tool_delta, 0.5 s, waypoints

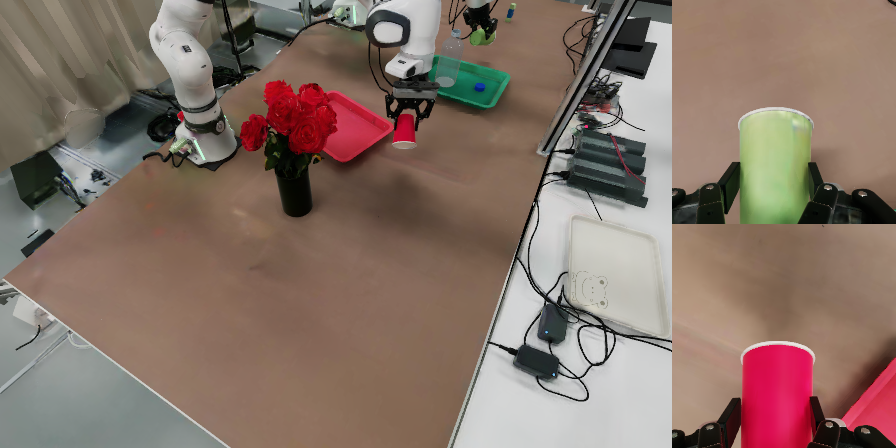R 192 717 899, -3 99 -15, -100 -2 5, 59. L 567 740 1498, 39 87 31, 65 -2 -76, 59. Camera 856, -2 80 60, 100 2 0

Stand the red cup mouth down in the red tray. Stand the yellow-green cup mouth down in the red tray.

R441636506493414457499 L366399374498458512499
